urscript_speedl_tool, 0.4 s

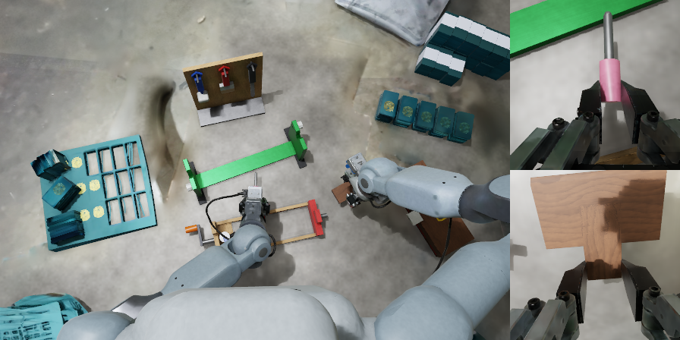R 320 1274 194, 4 100 -7, 89 0 46, 30. L 1 1276 223, 3 81 58, 100 -1 -3, 17. Camera 1329, 0 97 23, 100 0 0

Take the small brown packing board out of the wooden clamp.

speedl(in_tool([-0.011, 0.006, 0.042, 0.00, -0.04, 0.02]), a=5) # right
rq_move(255) # right
speedl(in_tool([-0.023, 0.012, 0.035, 0.00, 0.00, 0.00]), a=5) # left
rq_move(255) # left
